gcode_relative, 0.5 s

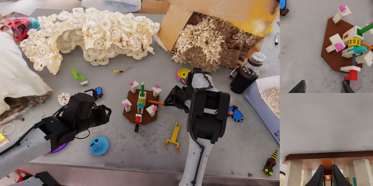R 449 -168 40, 4 63 -78, -100 8 2, 11. L 295 90 156, 70 -25 -67, 10 -89 44, 42. Camera -48 -95 761, 60 7 -80, 12 -99 0

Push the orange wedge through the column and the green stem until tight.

T1 G91 G1 X2.9 Y12.7 Z1.7 A0.0 B-0.7 C1.5 S0.0
T2 G91 G1 X0.0 Y0.0 Z0.0 A0.0 B0.0 C0.0 S42.2
